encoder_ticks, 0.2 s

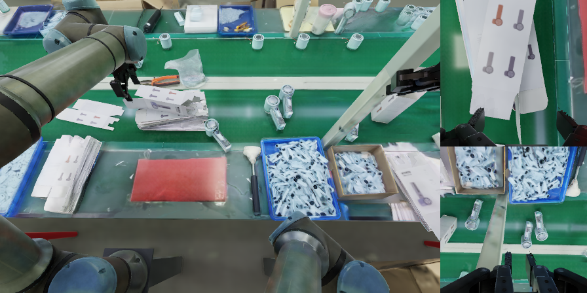R joints 45 -127 110 -96 -70 -41, 379 -367 438, 49 0 -87, -1 100 -1, 20. L joints 83 -69 89 -106 -96 -93, 611 338 170, -9 -9 -99, -100 5 8, 88. Camera 72 -5 767, 46 2 -89, 1 -100 -1
2560,607,3301,952,1248,1583,20,2989,1267,3055,841,960,985,88

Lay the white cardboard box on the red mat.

2560,607,3301,952,1248,1583,20,3009,1307,3043,824,785,1073,88
